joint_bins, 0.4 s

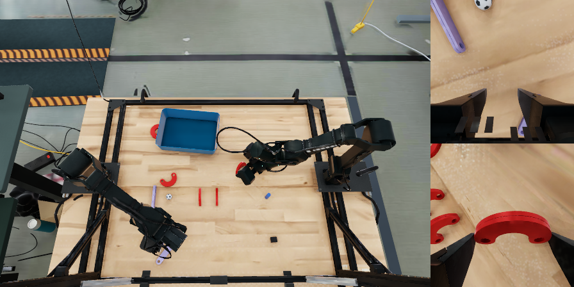R joints -5 89 36 0 -1 43, 25 -104 49, 1 60 -80, 67 -60 -44, 71. L joints -36 108 72 -60 1 76, -184 206 54, 5 9 -100, -37 -92 -10, 41. Camera -289 18 1036, 40 -1 -92, -1 -100 1

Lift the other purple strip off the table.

149 131 118 154 147 108 97 135 133 134 130 149 146 132
